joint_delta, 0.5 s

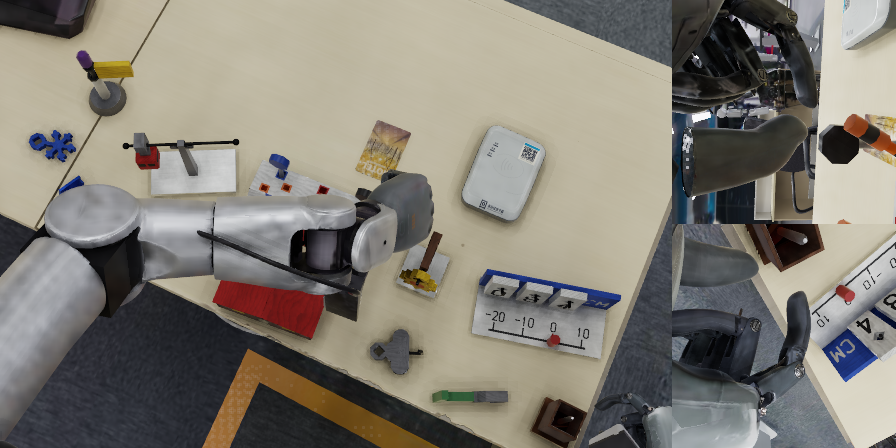R joints 0 -23 2 -93 30 30 -14, 352 -255 113, -23 66 -71, 87 47 16, 24, tips -47 148 34, -12 173 84, -19 121 31, -40 123 35, -59 115 34. L joints -59 9 -76 -76 -71 -55 -3, 458 106 125, 39 62 -68, -57 74 35, 14, tips 45 -121 81, 40 -144 117, 16 -111 61, -1 -116 67, -23 -112 66. Camera 140 -5 1228, 25 13 -96, 47 -88 0

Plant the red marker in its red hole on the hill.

R463505516560476530466497t499500500i500500500 L500500500500500500500505t500500500i500500500
